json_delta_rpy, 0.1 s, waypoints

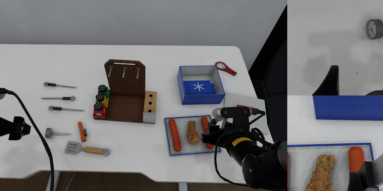R 258 -226 109, 73 3 -68, 5 -100 1, 42. L 216 347 158, 34 -1 -94, -1 -100 1, 80. Camera 9 -10 634, 56 1 -83, 2 -100 0

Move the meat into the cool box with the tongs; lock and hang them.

{"right": {"position": {"x": 12.5, "y": 2.6, "z": -26.9}, "rotation": {"roll": 0.9, "pitch": -2.5, "yaw": -0.5}, "grip": 0.43}, "left": {"position": {"x": 0.3, "y": 0.1, "z": -0.2}, "rotation": {"roll": 0.4, "pitch": 0.1, "yaw": -0.4}}}
